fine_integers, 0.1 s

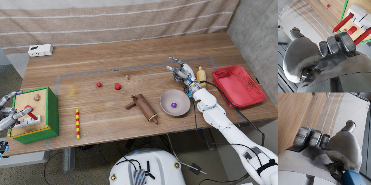R 651 -177 164, 42 91 6, -86 37 35, 95, tips -63 -111 233, -62 -224 231, -20 -142 134, 1 -143 131, 21 -149 124. L 455 453 284, 44 -85 -30, 84 51 -19, 95, tips -77 114 218, -82 227 215, -32 149 122, -11 150 120, 9 157 113. Camera 68 86 850, 53 -10 -84, -18 -98 0
65079,-17681,16431,-6195,15069,11804,9500,-6275,-11091,23279,-6165,-22447,23112,-2003,-14250,13440,114,-14287,13096,2070,-14892,12366,45473,45277,28372,8492,17760,-8673,9500,-7710,11424,21790,-8153,22725,21522,-3172,14903,12237,-1063,15041,11968,911,15654,11254

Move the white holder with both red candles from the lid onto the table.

65078,-17681,16431,-6195,15069,11804,9500,-6275,-11091,23279,-6165,-22447,23112,-2003,-14250,13440,113,-14288,13096,2070,-14892,12366,44283,48857,27986,8723,18138,-8075,9500,-7710,11424,21790,-8153,22725,21521,-3172,14903,12237,-1063,15041,11968,911,15654,11254
